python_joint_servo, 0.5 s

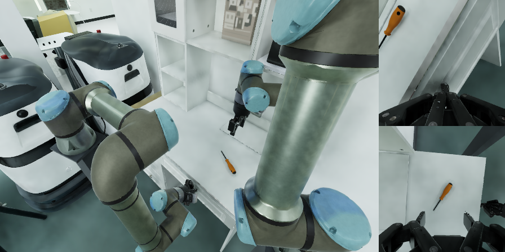R joints 110 -77 128 -142 -90 306, 369 -168 268, 0 0 -100, -97 26 0, 75. L joints -20 -12 86 17 47 -31, 161 -52 -58, 65 -21 -73, -76 -27 -60, 0. Camera -261 -226 870, 65 31 -70, 43 -90 0
right.servo_j([1.917, -1.342, 2.231, -2.471, -1.571, 5.336])
right.gripper.move(0.075)
left.servo_j([-0.348, -0.202, 1.500, 0.296, 0.815, -0.540])
left.gripper.move(0.000)

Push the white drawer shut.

left.servo_j([-0.327, -0.208, 1.495, 0.282, 0.815, -0.513])
